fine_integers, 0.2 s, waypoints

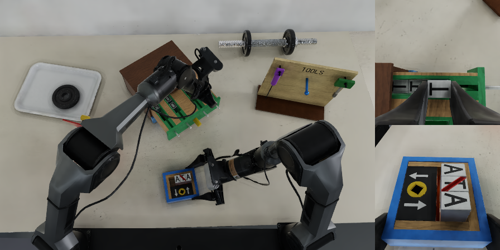R 162 -32 20, -14 81 -57, 99 17 0, 88. L 424 -69 131, 31 -36 -88, -82 -58 -5, 22. Camera -1 -4 865, 38 -2 -92, -3 -100 1
16151,-3153,2030,-14792,-17494,-7726,8810,42402,-6898,13124,25493,-13393,6815,2200

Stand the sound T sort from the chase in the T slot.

16146,-3844,973,-15036,-17831,-7467,7604,41509,-7602,12819,25564,-13539,7077,1142
